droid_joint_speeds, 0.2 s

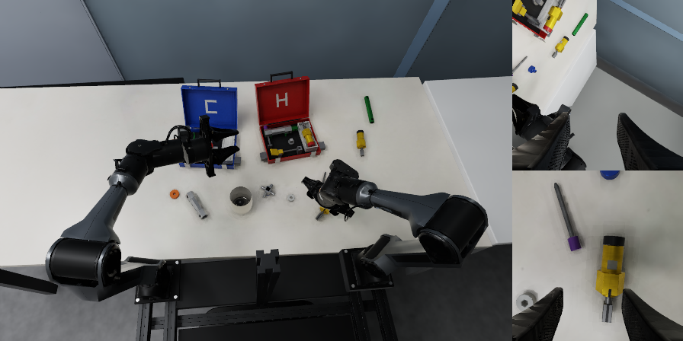R joints 40 78 -30 -18 40 95, 186 -197 68, 23 -9 -97, -66 -74 -9, 53. L joints -6 75 -48 -83 55 -13, 289 61 256, 39 -89 -23, 50 -1 87, 41. Camera -153 26 922, 47 -3 -88, -5 -100 0

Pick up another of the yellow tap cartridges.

[0.07, 0.06, 0.01, -0.05, -0.01, 0.10, 0.47, 0.00, 0.00, 0.00, 0.00, 0.00, 0.00, 0.59]
